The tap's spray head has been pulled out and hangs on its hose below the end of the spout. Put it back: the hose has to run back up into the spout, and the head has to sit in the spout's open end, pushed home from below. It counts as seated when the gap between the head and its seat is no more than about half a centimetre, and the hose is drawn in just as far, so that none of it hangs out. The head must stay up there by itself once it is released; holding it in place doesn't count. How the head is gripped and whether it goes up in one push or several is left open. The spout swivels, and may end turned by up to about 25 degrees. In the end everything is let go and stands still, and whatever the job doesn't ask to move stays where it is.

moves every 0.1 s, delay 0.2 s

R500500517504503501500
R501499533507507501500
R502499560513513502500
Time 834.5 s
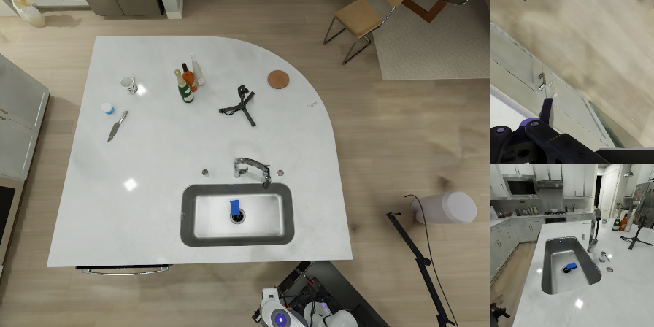C573 R527818167490599488429484431087e637740113

R504499580517517503500
R504500592519519503500
R504500595520520503500
R504500595520521503500
R503499594521521503500
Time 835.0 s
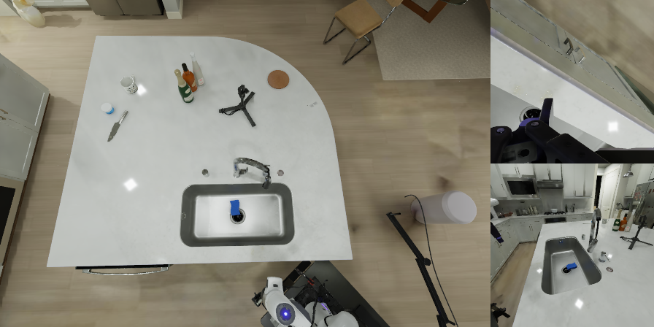C573 R528818190485599506420492441087e633740112

R501498594521521502500
R500497594521521502500
R499496595520520503500
R497495596520520504500
R497495597519520504500
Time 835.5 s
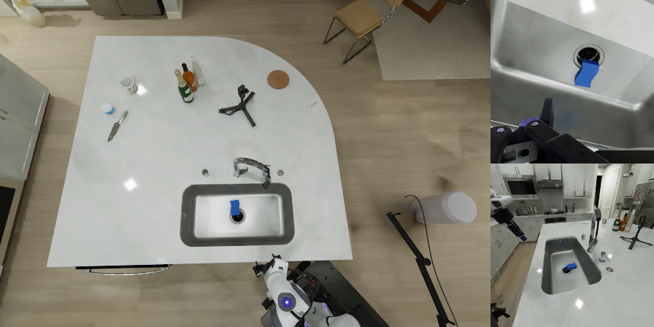C573 R531818220486593533408500461087e624737116

R496495598519520504500
R495496599519520504500
R494495600520520505500
R493495601520520506500
R492495602520519507500
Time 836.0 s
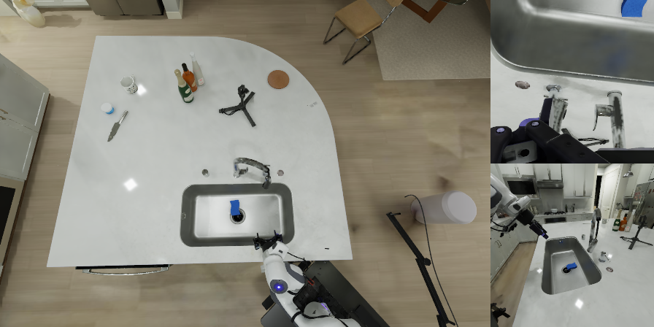C573 R534817257497579561401505488087e611736132

R491495592517517507500
R492495582515516506500
R492494564512512504500
R493493549510509503500
R494493532506506502500
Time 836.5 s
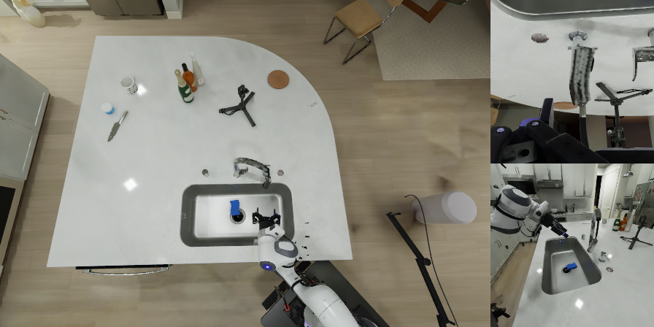C573 R535817288508564576401500510087e605740154

R494492519504504501500
R495492511503503500500
R497492507503502500500
R498493506503502500500
R499494506
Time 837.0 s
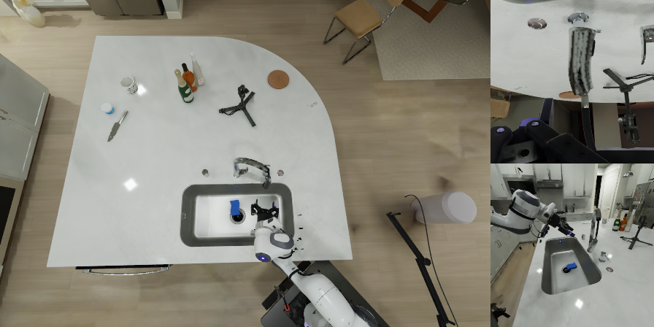C573 R534817296510561579401497515087e603743163

R499495505
R498497503
R499499502
hold
hold
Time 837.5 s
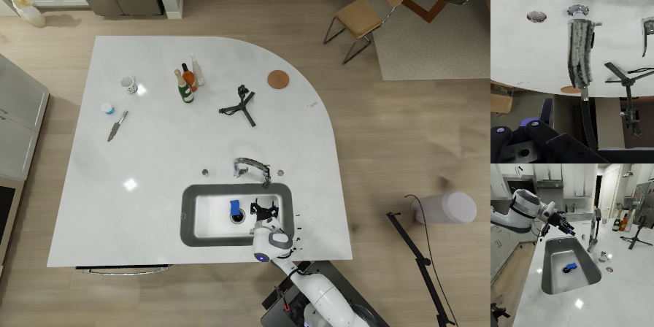C573 R533815298512559580402497517087e603744163

hold
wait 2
R505509511
R508518522
R513532539
R514542551
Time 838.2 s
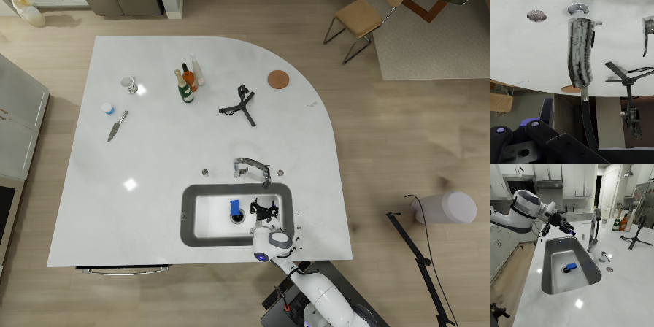C573 R534815298512559580402497517087e603744164

R512549560499499503500
R510551564499499504500
R505546562499498504500
R501541559500498503500
R497529547500498503500
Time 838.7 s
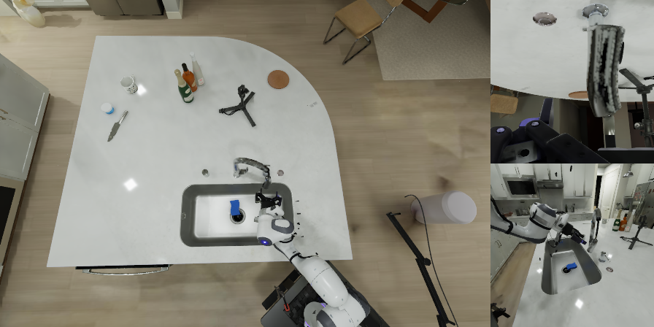C573 R542831315515559580402498520087e601753178

R495520537500497502500
R493510524500497502500
R494502515501497501500
R495498509500496500460
R496496505500496500460
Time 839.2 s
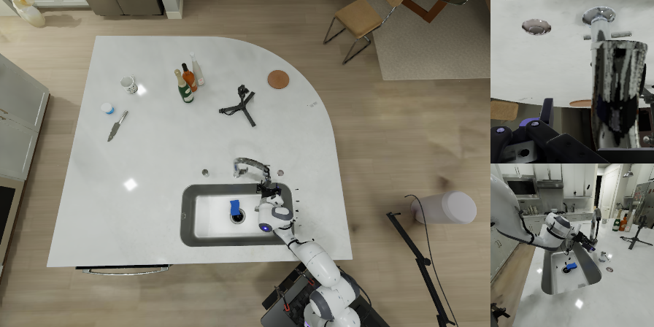C573 R543842329514559579402496521087e600764190

R496497503500496500460
R496498503500496500460
R498499502499497500460
R500500502499498500460
R501491503501501497460
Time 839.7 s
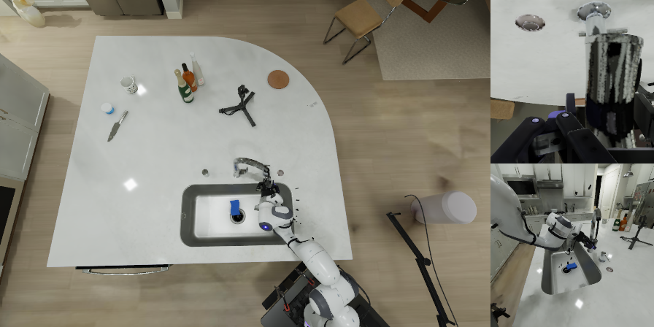C573 R542841331513559580402495519048e599765191

R500482503503503494460
R502461505507507487460
R503441507511511480460
R503425508514514475490
R502416508516515473490
